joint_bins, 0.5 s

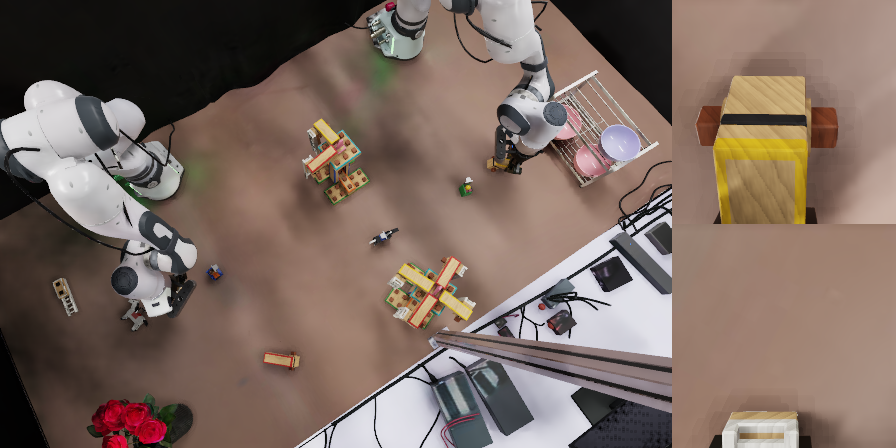R joints 21 15 -31 -154 34 166 -71, 378 -639 20, 1 0 -100, 50 -87 1, 32. L joints -21 35 22 -115 -21 149 144, 612 559 32, 4 4 -100, -78 63 -1, 32. Camera 724 -233 1329, -19 12 -97, 53 85 0

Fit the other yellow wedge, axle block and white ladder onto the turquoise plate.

147 80 100 121 53 102 172 1 114 94 132 106 133 133 123 0
